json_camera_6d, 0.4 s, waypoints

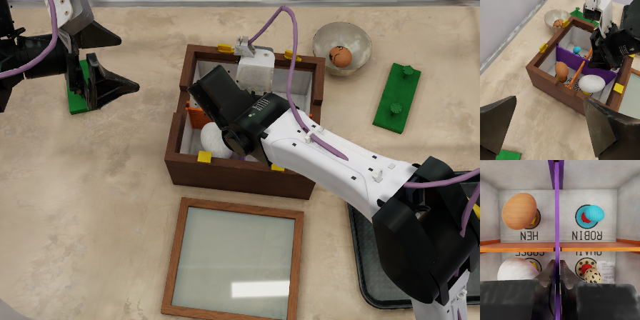R 14 -63 861, 8 -31 95, 99 12 -4, 5. L -187 -157 745, 88 -24 41, 40 84 -36, 90. Camera 855, 0 -40 -92
{"right": {"position": [0.014, -0.063, 0.861], "rotation": [0.096, -0.943, -0.320, 0.993, 0.115, -0.041], "gripper": 0.005}, "left": {"position": [-0.187, -0.157, 0.745], "rotation": [0.257, -0.486, -0.835, 0.404, 0.839, -0.364], "gripper": 0.090}}

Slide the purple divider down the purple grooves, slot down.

{"right": {"position": [0.016, -0.061, 0.861], "rotation": [0.096, -0.943, -0.320, 0.993, 0.115, -0.041], "gripper": 0.020}, "left": {"position": [-0.186, -0.156, 0.745], "rotation": [0.256, -0.485, -0.836, 0.404, 0.839, -0.363], "gripper": 0.090}}
